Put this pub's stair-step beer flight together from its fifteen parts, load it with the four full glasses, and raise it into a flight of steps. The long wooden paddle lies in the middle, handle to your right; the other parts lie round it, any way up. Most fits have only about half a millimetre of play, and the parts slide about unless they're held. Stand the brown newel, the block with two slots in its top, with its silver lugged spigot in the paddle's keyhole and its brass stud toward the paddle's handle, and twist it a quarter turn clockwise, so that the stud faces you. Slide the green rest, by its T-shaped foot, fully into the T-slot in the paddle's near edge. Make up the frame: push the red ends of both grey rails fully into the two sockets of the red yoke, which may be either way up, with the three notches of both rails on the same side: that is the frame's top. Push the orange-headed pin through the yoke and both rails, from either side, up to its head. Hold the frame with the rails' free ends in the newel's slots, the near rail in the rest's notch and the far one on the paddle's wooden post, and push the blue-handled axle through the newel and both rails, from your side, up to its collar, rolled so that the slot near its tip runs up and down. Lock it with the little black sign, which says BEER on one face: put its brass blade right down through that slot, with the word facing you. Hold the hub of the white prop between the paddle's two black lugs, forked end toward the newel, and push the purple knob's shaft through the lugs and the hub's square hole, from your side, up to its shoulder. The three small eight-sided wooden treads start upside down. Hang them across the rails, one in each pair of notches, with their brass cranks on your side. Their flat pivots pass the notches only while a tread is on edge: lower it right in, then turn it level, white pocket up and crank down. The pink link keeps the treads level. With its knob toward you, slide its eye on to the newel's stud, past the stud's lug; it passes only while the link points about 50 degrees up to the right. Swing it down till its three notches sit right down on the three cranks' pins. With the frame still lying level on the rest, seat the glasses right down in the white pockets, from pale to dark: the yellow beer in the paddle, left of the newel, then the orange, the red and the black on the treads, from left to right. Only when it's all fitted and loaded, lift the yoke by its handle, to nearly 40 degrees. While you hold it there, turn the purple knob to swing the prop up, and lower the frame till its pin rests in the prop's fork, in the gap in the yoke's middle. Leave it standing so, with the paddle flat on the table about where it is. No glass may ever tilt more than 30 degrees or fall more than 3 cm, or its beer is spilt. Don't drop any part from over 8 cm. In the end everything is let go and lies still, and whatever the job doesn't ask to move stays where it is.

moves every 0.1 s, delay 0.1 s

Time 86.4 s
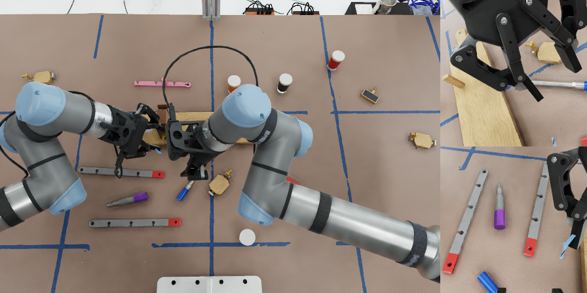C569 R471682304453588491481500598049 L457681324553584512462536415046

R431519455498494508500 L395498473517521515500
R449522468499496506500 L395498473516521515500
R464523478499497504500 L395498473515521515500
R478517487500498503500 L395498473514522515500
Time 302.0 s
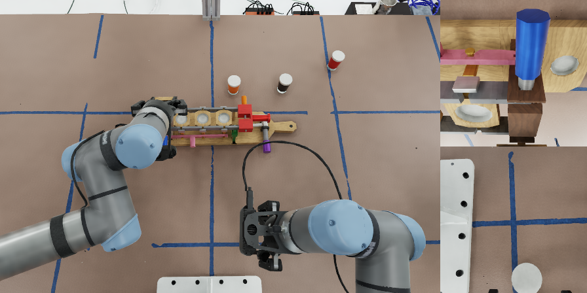C569 R519682262472596501503500600066 L460679355498570571400500497052

R490532500
R489535500
R489534500
R491527500
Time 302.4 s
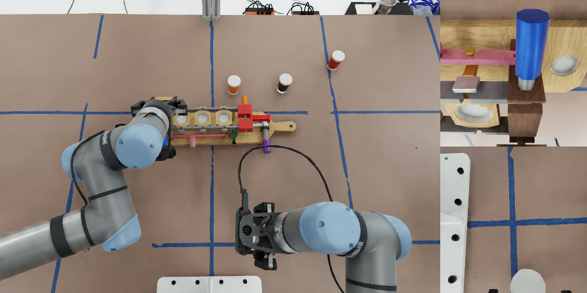C569 R517689262472596501503500600066 L460679355498570571400500497052

R493520500
R496512500
R497507500
R498504500
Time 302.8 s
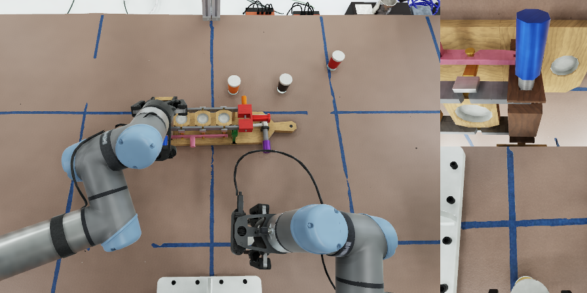C569 R515694262472596501503500600066 L460679355498570571400500497052

R499502500
hold
hold
hold
